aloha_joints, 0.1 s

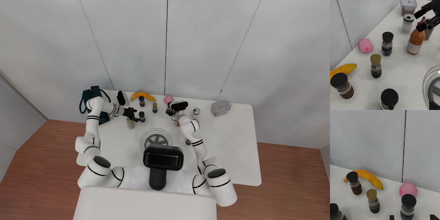R joints 38 129 -92 -89 -172 -67 189, 501 -39 179, 67 29 -68, 36 -93 -4, 64. L joints -38 -98 70 59 118 87 -116, 448 190 162, 27 -56 -78, -88 -47 3, 64. Camera -153 -22 1312, 50 3 -87, 9 -100 2
[-0.667, -1.709, 1.213, 1.027, 2.061, 1.525, -2.018, 1.00, 0.656, 2.249, -1.602, -1.549, -2.994, -1.173, 3.291, 1.00]

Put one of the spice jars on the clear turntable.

[-0.784, -1.671, 1.251, 0.893, 2.129, 1.489, -2.046, 1.00, 0.883, 2.251, -1.551, -1.262, -3.099, -1.145, 3.444, 1.00]
